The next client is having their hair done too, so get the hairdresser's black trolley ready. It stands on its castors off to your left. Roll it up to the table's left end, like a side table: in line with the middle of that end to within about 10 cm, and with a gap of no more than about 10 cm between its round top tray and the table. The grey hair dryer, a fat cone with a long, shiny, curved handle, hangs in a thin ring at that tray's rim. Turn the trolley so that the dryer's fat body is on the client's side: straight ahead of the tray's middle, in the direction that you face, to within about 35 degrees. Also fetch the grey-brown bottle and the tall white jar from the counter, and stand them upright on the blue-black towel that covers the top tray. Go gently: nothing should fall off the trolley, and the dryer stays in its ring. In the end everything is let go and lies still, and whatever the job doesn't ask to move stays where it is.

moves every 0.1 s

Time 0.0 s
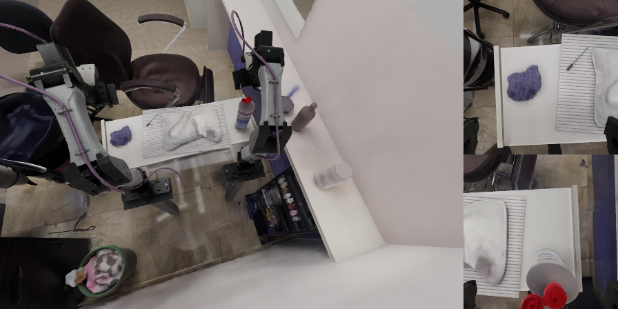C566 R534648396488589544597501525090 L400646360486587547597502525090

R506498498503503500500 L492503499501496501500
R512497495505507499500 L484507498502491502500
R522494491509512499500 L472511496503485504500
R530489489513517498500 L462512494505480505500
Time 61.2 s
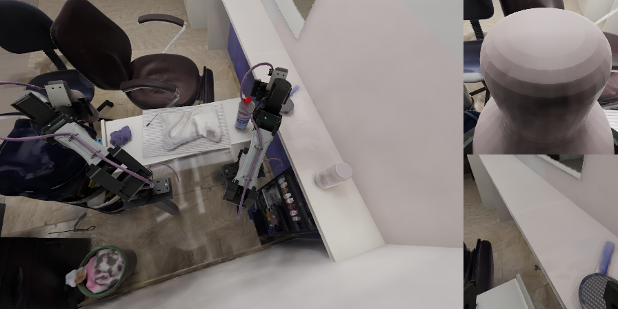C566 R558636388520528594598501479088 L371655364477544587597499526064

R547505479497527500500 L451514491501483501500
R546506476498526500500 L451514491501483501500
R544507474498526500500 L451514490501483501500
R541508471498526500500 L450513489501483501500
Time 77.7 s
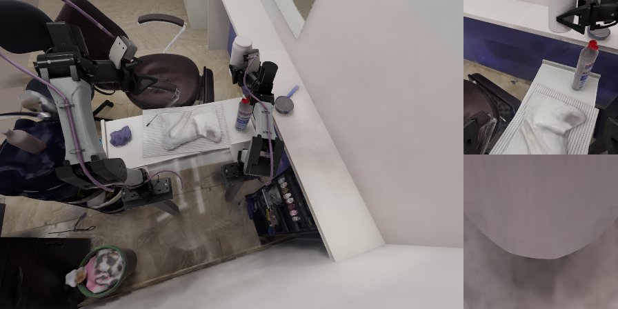C566 R522640416448512584585505552074 L447617371571542556562499422089

R452482488506480499490
R452482486506480500490
R453482484507479500490
R453482482507479500490
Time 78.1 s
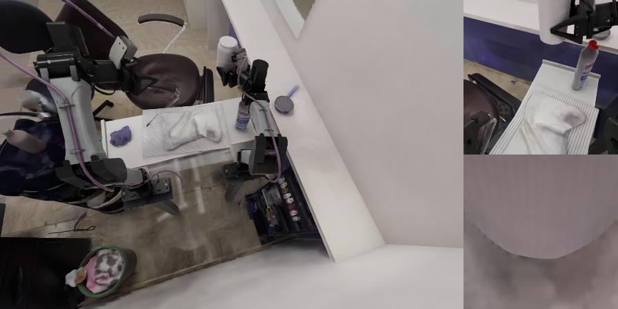C566 R508640413433512573574505567074 L447617371571542556562499422089

R454482481507479500490
R454482478506480500490
R455482477506480500490
R457483474506480501490
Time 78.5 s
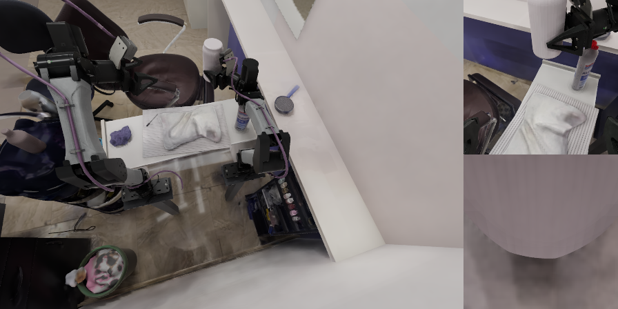C566 R494640407420511559560505580074 L447617371571542556562499422089

R458485474506480501490
R459486472506481501490
R459486471506481501490
R460486470505481501490
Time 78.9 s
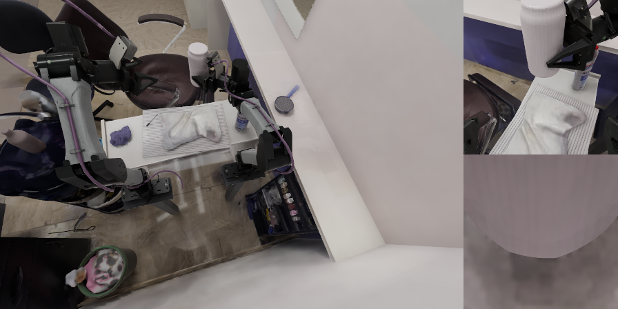C566 R481640399411511543544504590074 L447617371571542556562499422089

R463486472505481502490
R474485480505486502490
R477485482506487502490
R479484483506488502490
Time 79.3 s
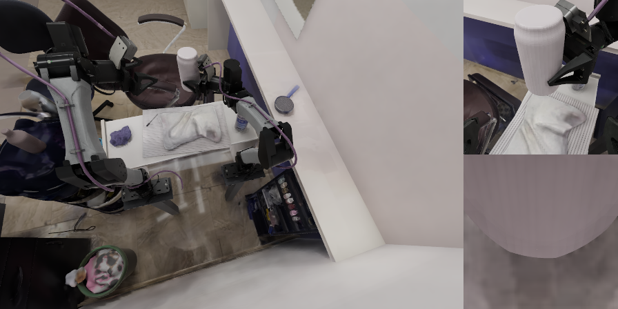C566 R473641393406511532532505595074 L447617371571542556562499422089

R478483482506488502490
R480483483505489502490
R484483485505490502490
R486484487505492503490
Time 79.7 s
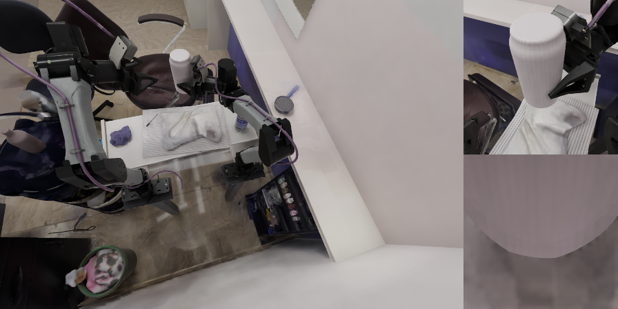C566 R467641390403511524524504597074 L447617371571542556562499422089

R488485489505492503490
R489486489505493502490
R489486490504493502490
R489486489504493502490
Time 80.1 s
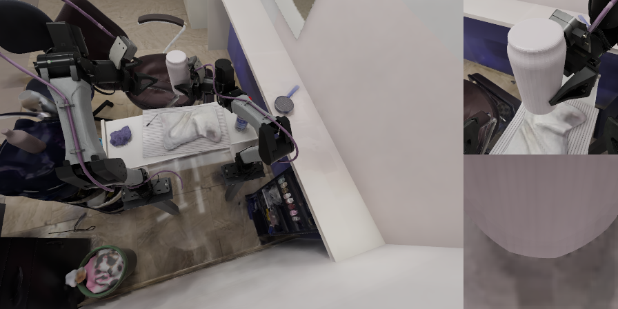C566 R465641388403510520520504598074 L447617371571542556562499422089

R491485490504493502490
R494485492504495502490
R496485493504496502490
R496485494504496502490
R496485494504496502490
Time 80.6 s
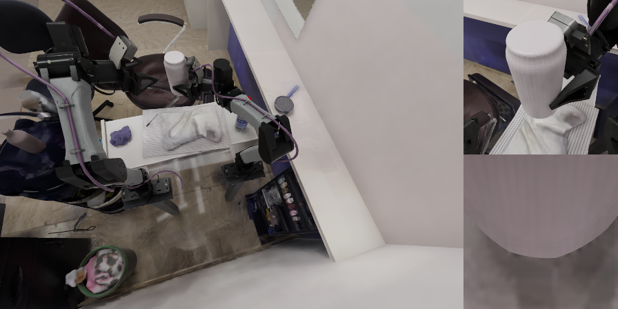C566 R463641387402510518518504598074 L447617371571542556562499422089

R497485494504496502490
R497488495504497502490
R499494496502498501490
R500498498
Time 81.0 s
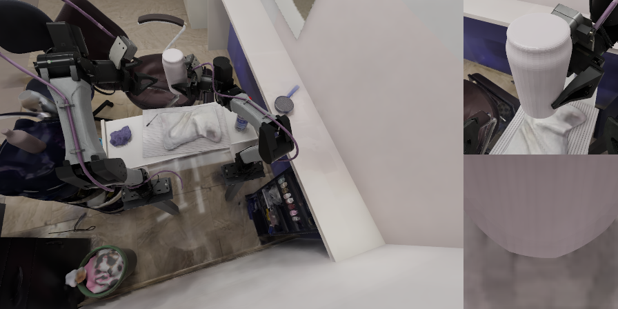C566 R463638386402508515516501599074 L447617371571542556562499422089

R500498499
hold
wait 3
L507504506
L514508512
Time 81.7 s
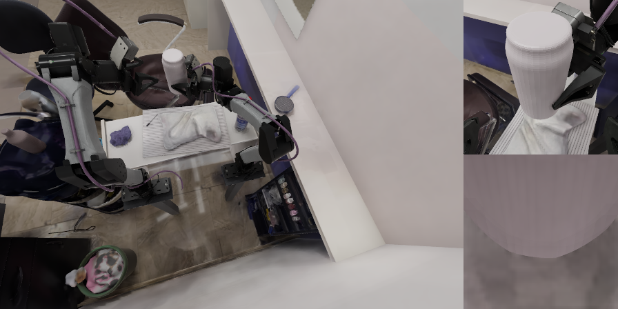C566 R462638386401508515515501599074 L448618372572542555561499421089

L521510519
L523507523
L522502525503496500500
L520500525504495500500
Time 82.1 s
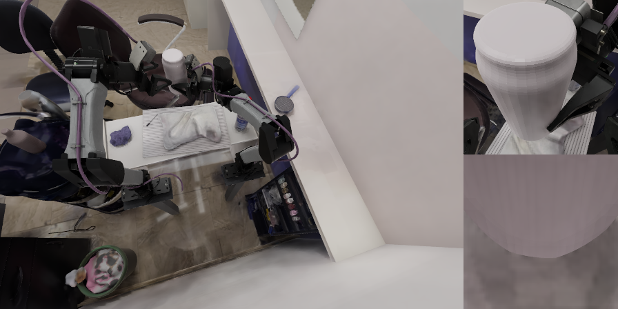C566 R462638386401508515515501599074 L457624377573544552559497419089

L511496520504495500500
L508496520503495499500
L507497519502496499500
L510500518502497499500
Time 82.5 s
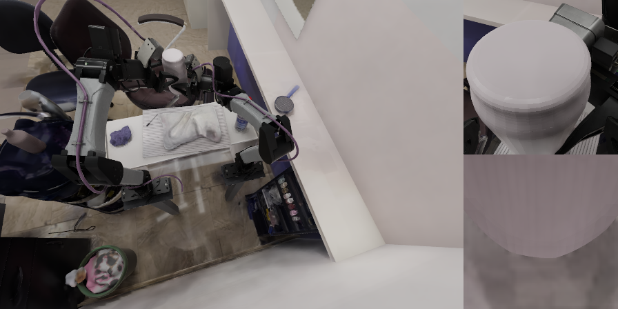C566 R462638386401508515515501599074 L461624381572543554560499420089

L508500515
L506499513501497500500
L505497512502497500500
L505498511
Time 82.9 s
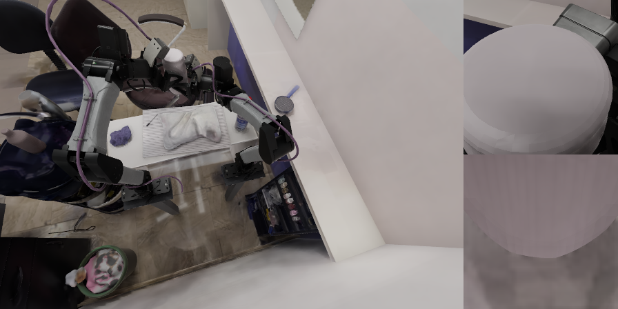C566 R463638386401508515515501599074 L464625384572544554561499421089

L505496511
L505497511
L504498510
L502498508
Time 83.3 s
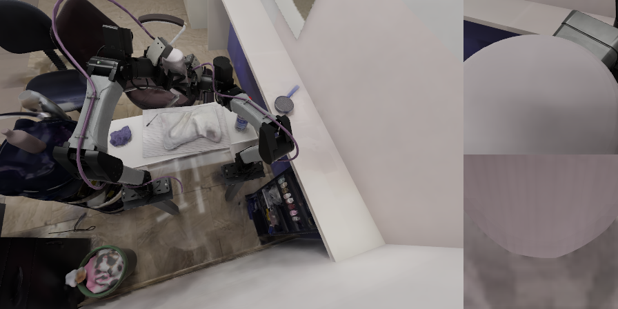C566 R463638386401508515515501599074 L466626386571544555561499421089

L500496506
L499496505
L499497504
L499497504
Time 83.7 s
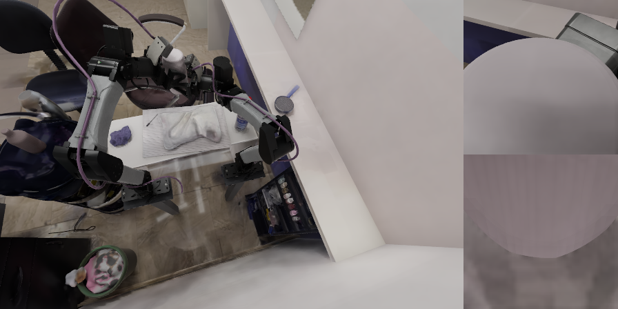C566 R463638386401508515515501599074 L466625386571543556562500421089

L499497503
L500498503
L500499502
hold
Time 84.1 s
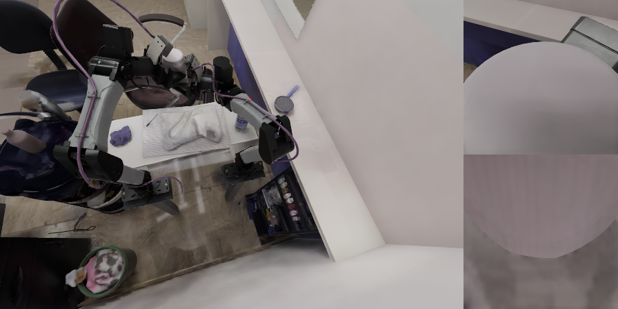C566 R463638386401508515515501599074 L466625387571543556562500422089

hold
hold
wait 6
L500498499500500500475
L500499499500500500475
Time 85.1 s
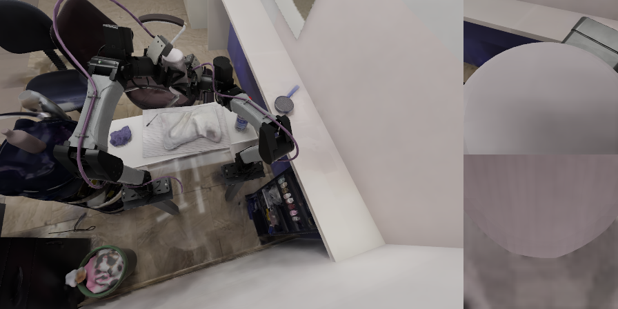C566 R463638386401508515515501599074 L466625387571543556562500422074

L500499499500500500487
L500499499500500500494
L500499499500500500493
L500499499500500500493
L500499499500500500504
hold
L500499500500500500490
hold
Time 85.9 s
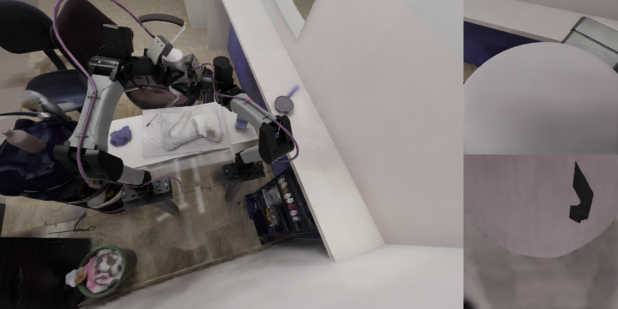C566 R462637386401508515515501599074 L466625387571543556562500422071

R500501500500500500516 L500499500500500500504
R500501500500500500516
R500502500500500500513
R500504500
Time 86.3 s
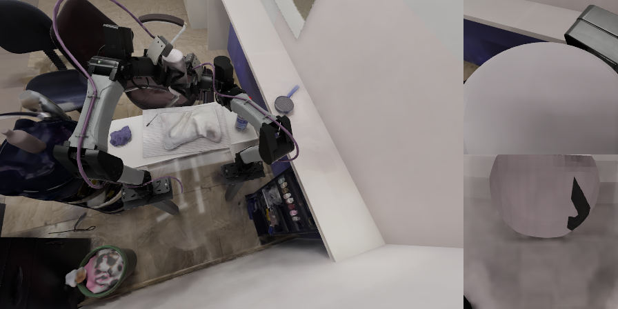C566 R463636386401506515515499599088 L466626387570543556563499422071

R500506500 L500497501
R500507500497500498500 L500497501
R511506498 L488498502501497499500
R522506496 L476499502501494499500
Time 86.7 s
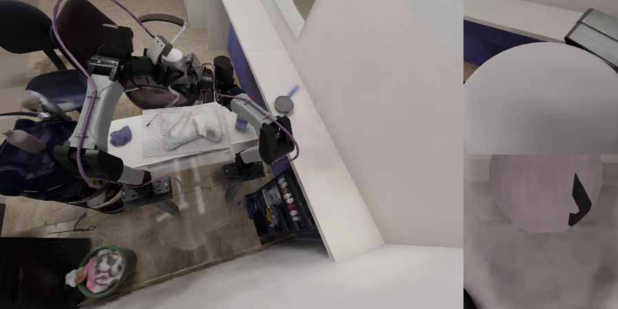C566 R463636385401506515515499599088 L465625387570543557563499423071

R535506494 L465501501500490499500
R541509492 L457502499500488499500
R538514490496497498500 L458506491500487499500
R532517489495496498500 L460510486500486499500
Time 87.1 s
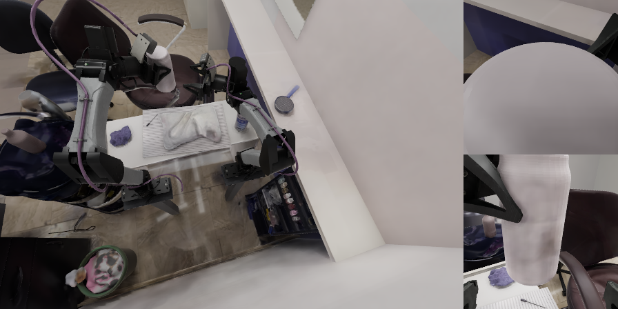C566 R476633385402505519519497598088 L452626388561543566574499433071

R519517491495495498500 L462514483500485499500
R509516492495495498500 L462514484501484500500
R502515494495496498500 L460514485502483500500
R502514496495497498500 L459515486502482501500
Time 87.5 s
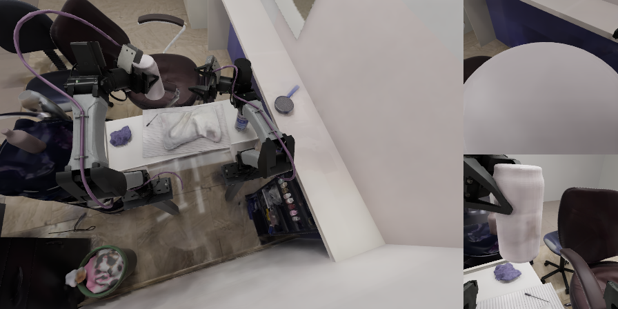C566 R479634383401505516516497599088 L440631382550544575584498446071

R502514498496498498500 L459515487502482501500
R502513498496499498500 L459515487502482501500
R502512500496499498500 L459516487502482501500
R501508500497500499500 L459517486502482501500
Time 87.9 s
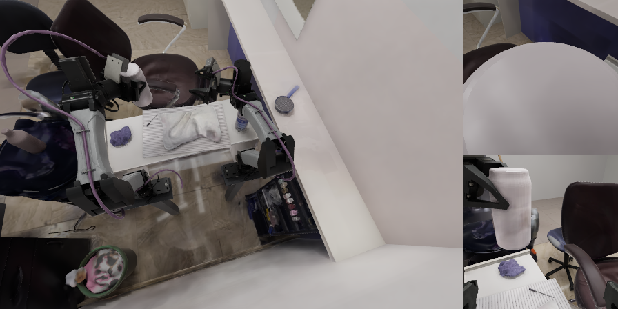C566 R480636382401507515515500599088 L427636377534544583593498463071

R501504501 L459516486502482501500
R500502501 L459516486502482501500
L459516486502482501500
L460517486502482501500
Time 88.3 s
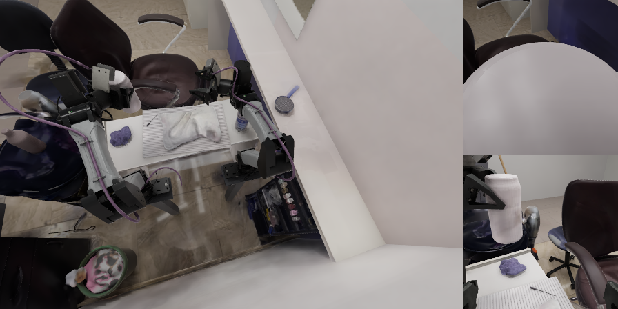C566 R480637382401507514515501599088 L415641372518544588598498481071

L459517486502482501500
L459516486502482502500
L459516485502482502500
L460516485502482502500
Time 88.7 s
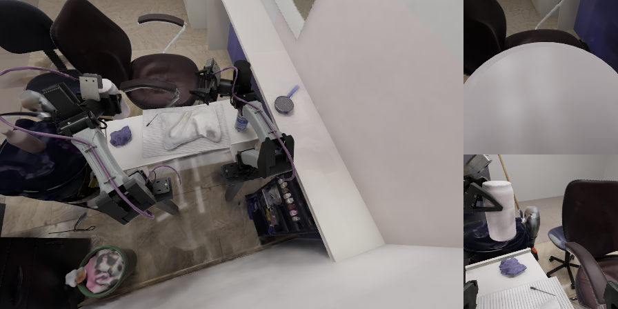C566 R480637382401507514515501599088 L403647367501545590600498500071

L459516485502482502500
L459516485502482502500
L458516484502482502500
L458516484502482503500
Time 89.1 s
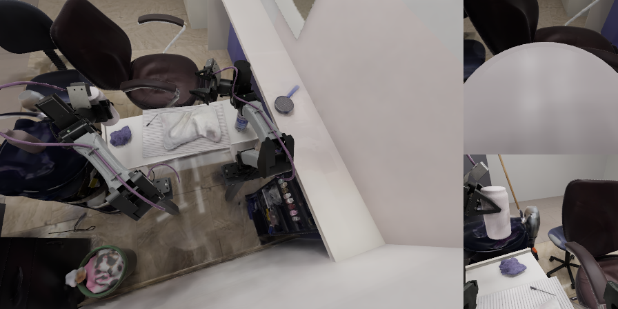C566 R480637382401507514515501599088 L391652362485545588598497519071

L458515484502482503500
L459515484502482503500
L458515484502482503500
L457517483501481503500
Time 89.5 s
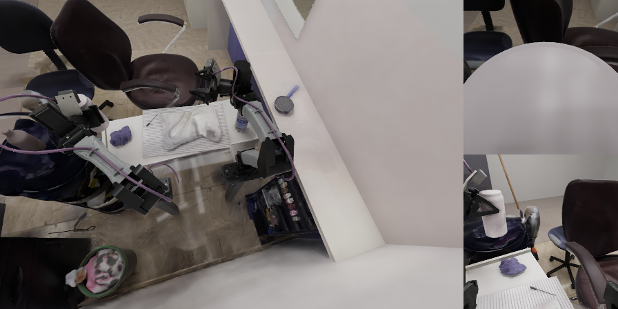C566 R480637382401507514515501599088 L379657357469545584593498536071

L456517483501481503500
L456516482501481503500
L455515482502480503500
L455515481502480503500
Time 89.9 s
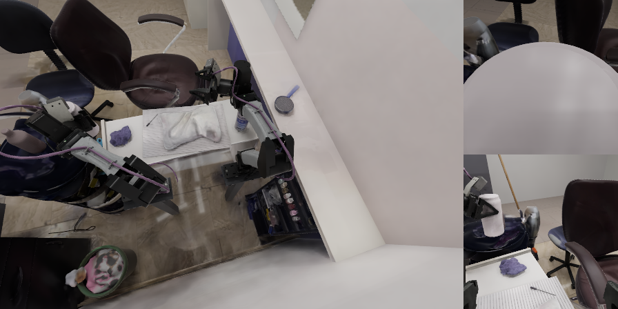C566 R480637382401507514515501599088 L367663352454546576585498552071

L455515481502480504500
L455514480501480504500
L455513479501480504500
L456512478501479504500
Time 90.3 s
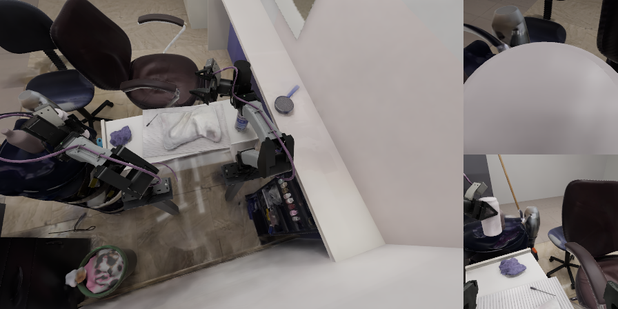C566 R480637382401507514515501599088 L355669347442546567575498567071

L456513477501479504500
L456514477501479505500
L456514477501479505500
L456513476501478505500
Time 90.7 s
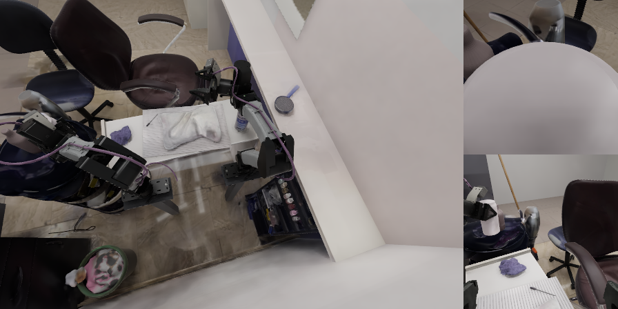C566 R480637382401507514515501599088 L342675342431547554561499579071

L456511475501478505500
L456509474502478505500
L457509475502479506500
L459506478502481507500
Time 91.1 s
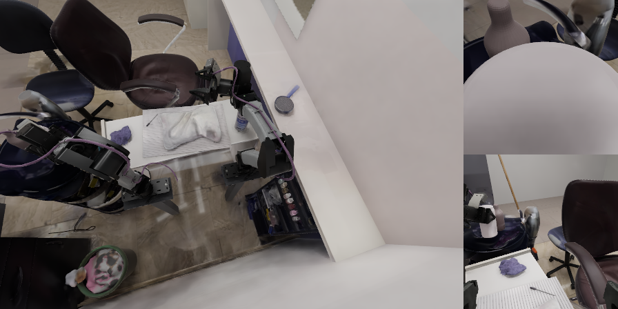C566 R480637383401507515515501599088 L332685337424550540546499589071

L466506483502485509500
L474506486502488509500
L482500489502491508500
L488502490502493507500
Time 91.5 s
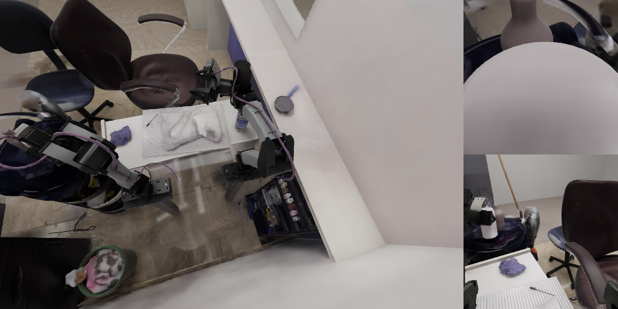C566 R480637383401507515515501599088 L326689335419548534538499592071

L493506490501495506500
L496511491501496505500
L499513490500496503500
L498510490500496503500
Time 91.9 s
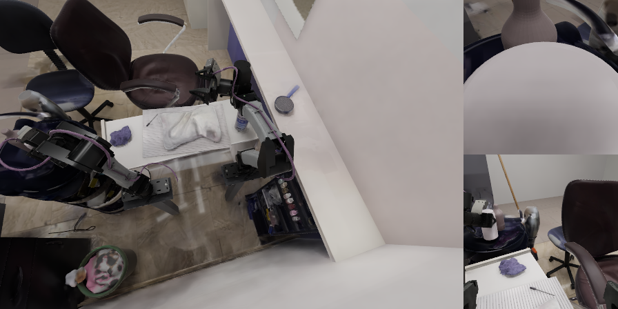C566 R480637383401507515515501599088 L325693335418546533537500593071

L497506491501497504500
L498507491501497503500
L499509491500497503500
L500510491500497502500
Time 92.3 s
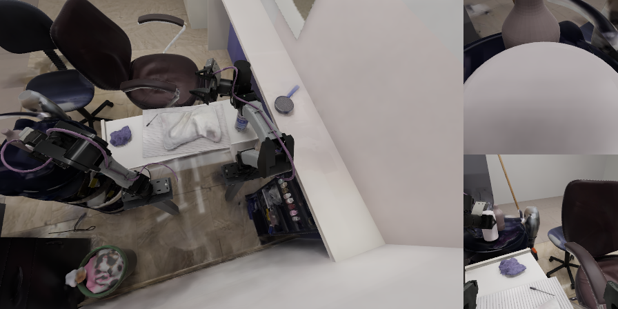C566 R480637383401507515515501599088 L324695335417545533537500593071

L500509492500497502500
L500505492500497502500
L500502492500497502500
L501501492500497502500
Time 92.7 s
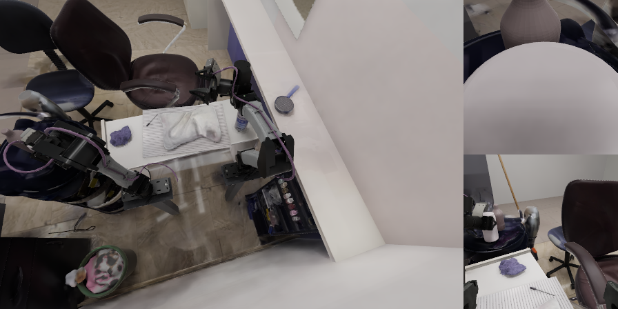C566 R480637383401507515515501599088 L324696335417545533537500593071

L501502492500497502500
L501502492500497502500
L500501492
L499500494
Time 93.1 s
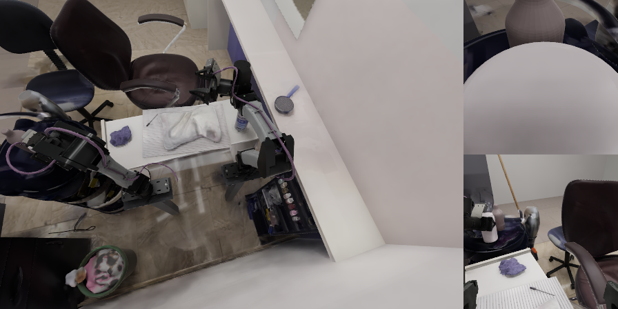C566 R480637383401507515515501599088 L324696333416544532535500594071

L499500496
hold
hold
hold
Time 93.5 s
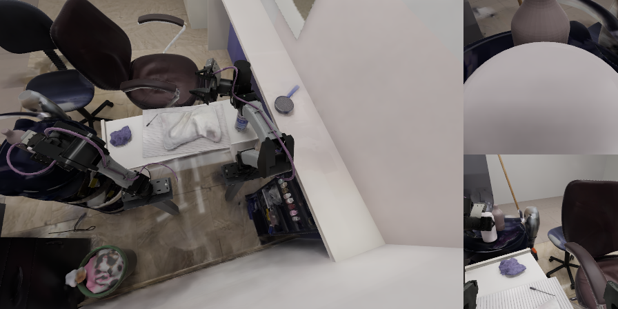C566 R480637383401507515515501599088 L324696333415543531534500594071

L501501500500500499519
L501501500500500499519
L501502500500500499512
L501503500
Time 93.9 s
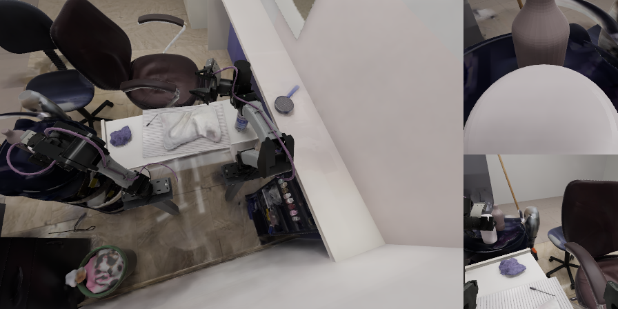C566 R480637383401507515515501599088 L324696333415542531534500594089

L501503500
L501503500
L510499497
L519495494
L529490490
L533483489
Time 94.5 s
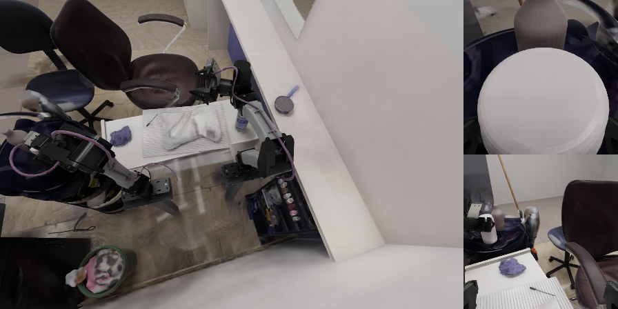C566 R480637383401507515515501599088 L329694331415543531534500594089

L533478489
L533478489
L532470489499501497500
L531465489498501496500
